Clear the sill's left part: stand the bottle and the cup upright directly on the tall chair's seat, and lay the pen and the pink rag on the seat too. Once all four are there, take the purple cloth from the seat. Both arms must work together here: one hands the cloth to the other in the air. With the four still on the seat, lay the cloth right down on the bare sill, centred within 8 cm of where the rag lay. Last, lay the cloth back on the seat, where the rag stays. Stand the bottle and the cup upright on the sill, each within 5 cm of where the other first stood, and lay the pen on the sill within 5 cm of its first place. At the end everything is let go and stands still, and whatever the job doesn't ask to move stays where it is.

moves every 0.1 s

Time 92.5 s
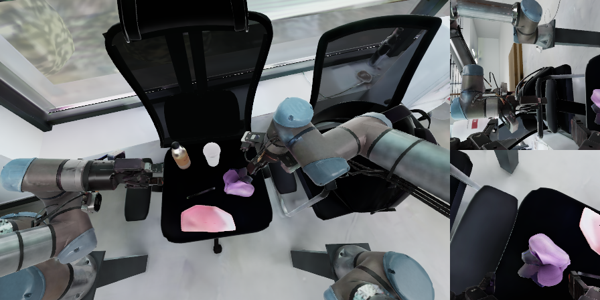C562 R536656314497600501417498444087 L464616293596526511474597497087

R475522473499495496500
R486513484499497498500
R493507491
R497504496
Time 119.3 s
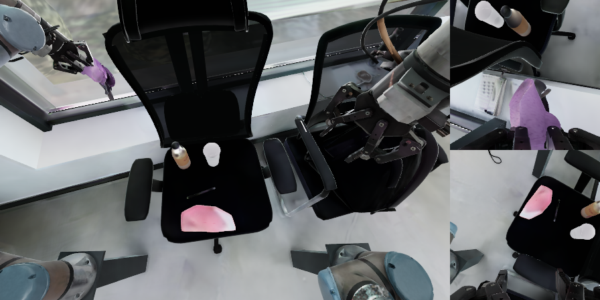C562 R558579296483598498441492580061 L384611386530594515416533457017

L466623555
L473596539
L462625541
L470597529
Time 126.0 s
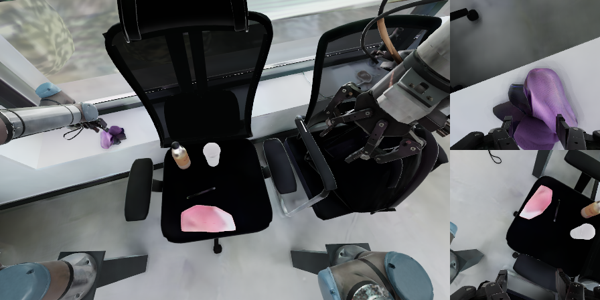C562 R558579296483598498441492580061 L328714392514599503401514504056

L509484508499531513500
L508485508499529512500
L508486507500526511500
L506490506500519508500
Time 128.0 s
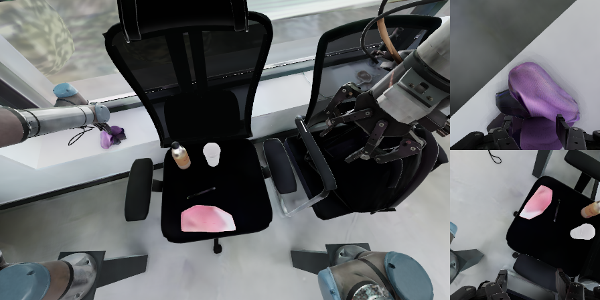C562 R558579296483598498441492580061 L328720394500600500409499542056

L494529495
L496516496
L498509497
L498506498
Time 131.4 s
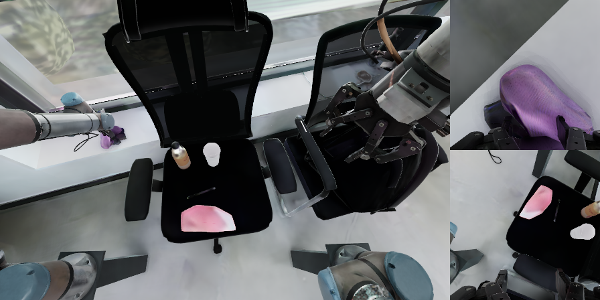C562 R558579296483598498441492580061 L327731393500600500410500544056

L500504501
L500504501
L500504501
L500505501
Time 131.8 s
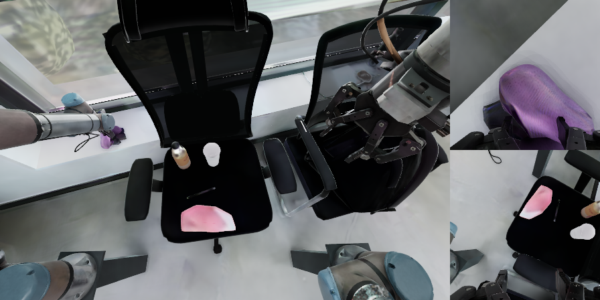C562 R558579296483598498441492580061 L327732393500600500410500544056

L500505501
L500504501
L500503501
hold
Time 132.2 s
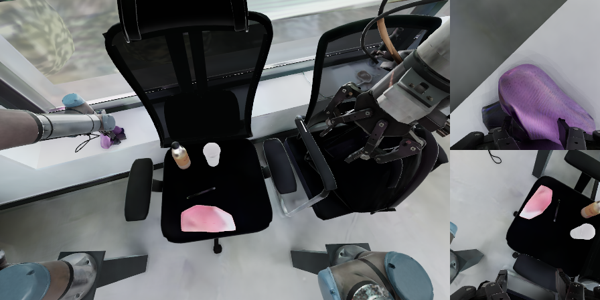C562 R558579296483598498441492580061 L327733393500600500410500544056

hold
hold
hold
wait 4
L500499500500500500460
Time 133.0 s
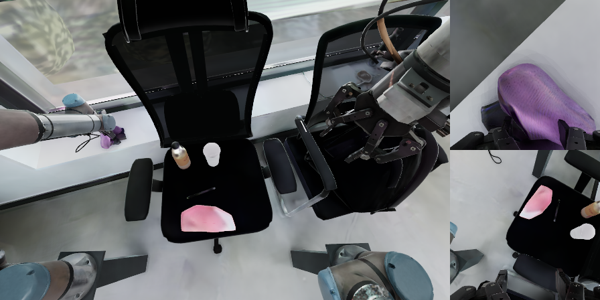C562 R558579296483598498441492580061 L327733394500600500410499544056

L500499499500500500460
L501499499500500500460
L501498499
L500498500500500500460
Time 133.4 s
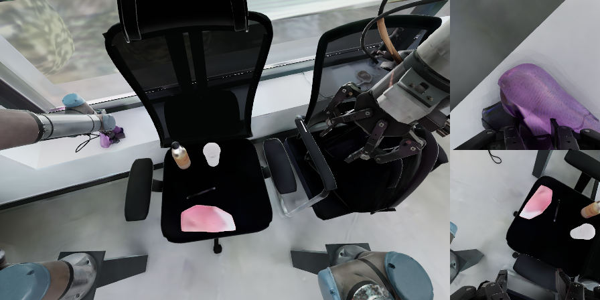C562 R558579296483598498441492580061 L327733394500600501410500544036

L500498499499500500464
L500498499499500500464
L500499499499500500464
hold
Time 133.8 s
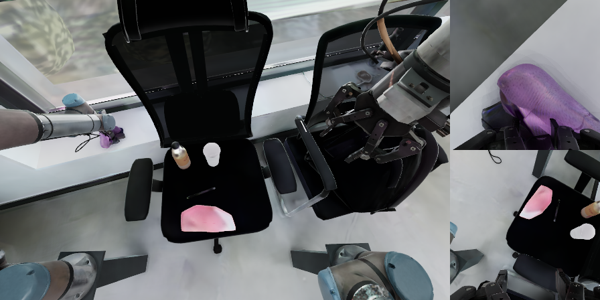C562 R558579296483598498441492580061 L327733393500600500410500544036

hold
hold
L500485501
L500472501
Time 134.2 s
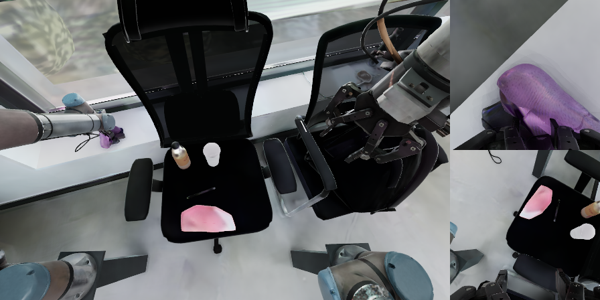C562 R558579296483598498441492580061 L327732393500600499410500544036

L500450501501498500490
L500433500501495500490
L504421494500490500490
L508415489500486500490
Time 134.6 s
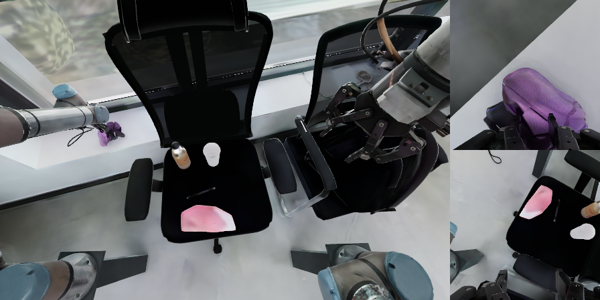C562 R558579296483598498441492580061 L327720394500600500409500542036

L517415478500482500490
L526418470500480500490
L523440473500484500490
L530447465500484500490
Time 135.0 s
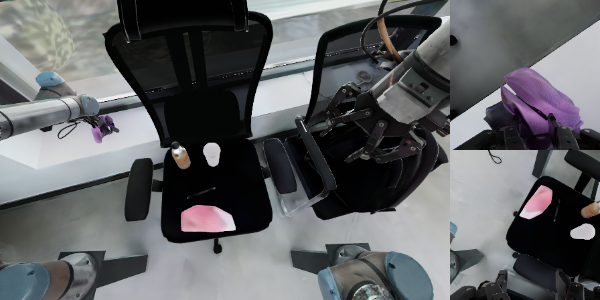C562 R558579296483598498441492580061 L332698388500600500404500527036

L536453458500485500490
L543453449500483500490
L548452443500482500490
L551452439500481500490
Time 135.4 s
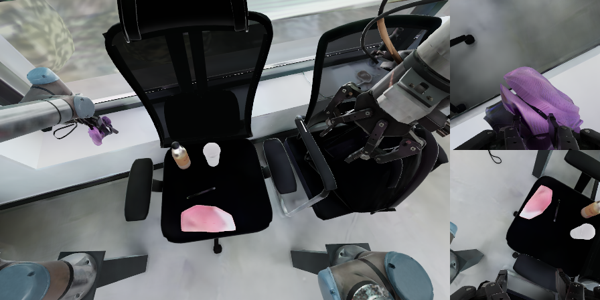C562 R558579296483598498441492580061 L341686377499600500401499513036

L539464453500485499490
L540464452500485499490
L541463450500485499490
L545459446500483500490
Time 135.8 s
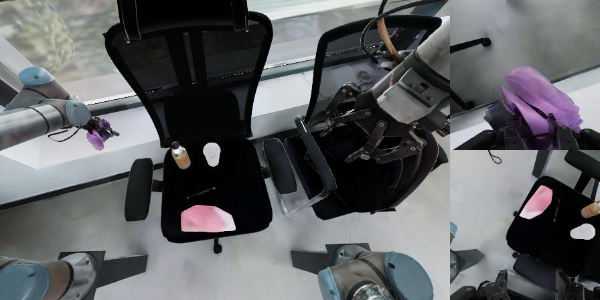C562 R558579296483598498441492580061 L351676365500600500400500500036

L549455441500482500490
L551453439499481500490
L539465452499485500490
L539464451499485500490
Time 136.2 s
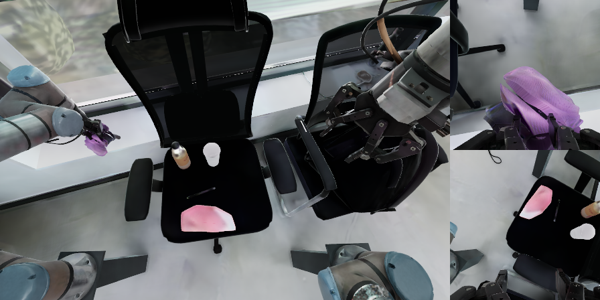C562 R558579296483598498441492580061 L363665352500600500401500485036

L541463450500484500490
L545459445500482500490
L549456441500481500490
L551454439500480500490
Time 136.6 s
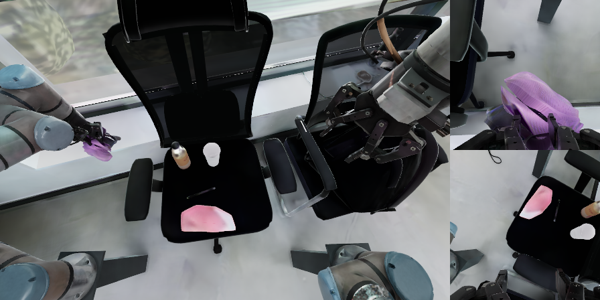C562 R558579296483598498441492580061 L373655340500600500404500471036

L539465453500485500490
L539464452500485500490
L540463450500484500490
L544459446500483500490
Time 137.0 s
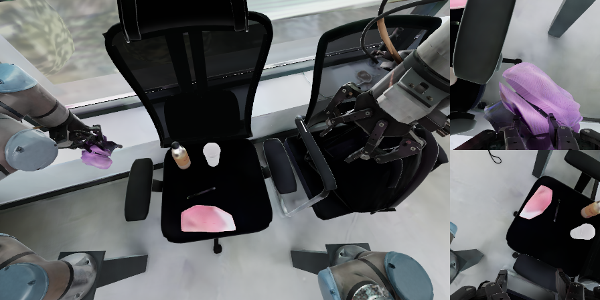C562 R558579296483598498441492580061 L382647330500600500408500460036

L548456441500481500490
L550454439499481500490
L539465452499485500490
L539464452500485500490
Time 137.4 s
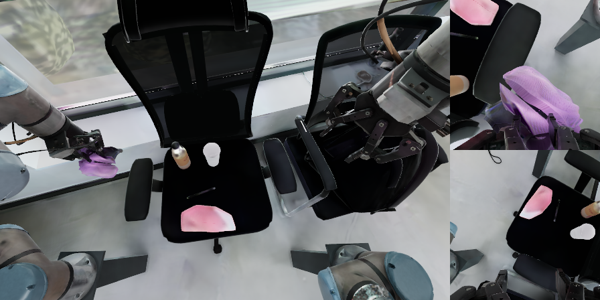C562 R558579296483598498441492580061 L395635314500600500416500445036

L541462451500485500490
L545458447500483500490
L548454442500482500490
L550452440500481500490
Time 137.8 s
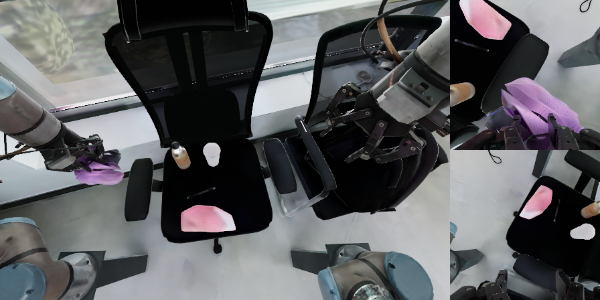C562 R558579296483598498441492580061 L405625302500600500425500434036

L538463453500486500490
L539463453500486500490
L536466457500487500490
L536466458500487500490
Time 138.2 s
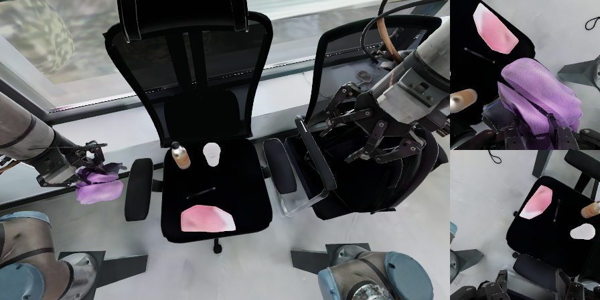C562 R558579296483598498441492580061 L415616291500600500433500426036

L527474468500490500490
L518483478500493500490
L510491487500496500490
L506496493
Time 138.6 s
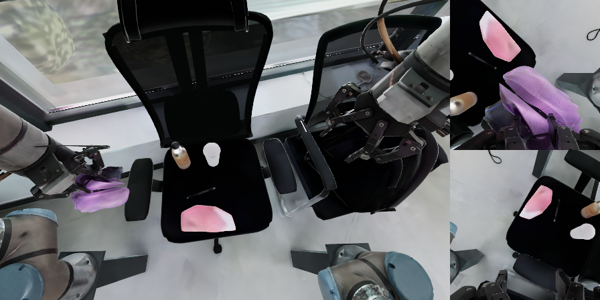C562 R558579296483598498441492580061 L420611284499600500439500421036

L503498497
L502499499
hold
hold
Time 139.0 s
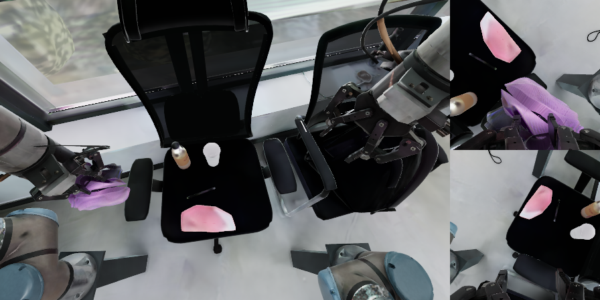C562 R558579296483598498441492580061 L420610284500600500439500421036

hold
hold
hold
hold
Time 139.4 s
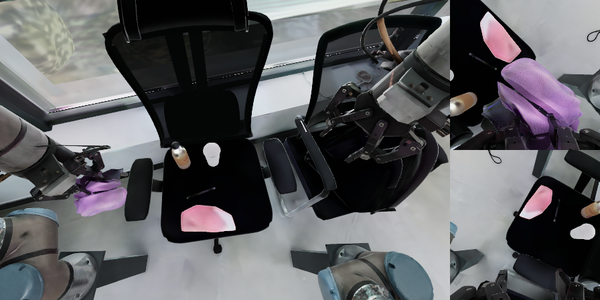C562 R558579296483598498441492580061 L421611284499600500439500421036

hold
L504501502
L515502506
L532504513
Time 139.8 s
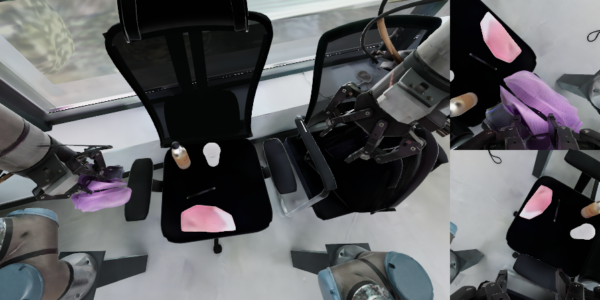C562 R558579296483598498441492580061 L422611285499600500439500421036

L553508522
L575514530
L596524538
L614536544
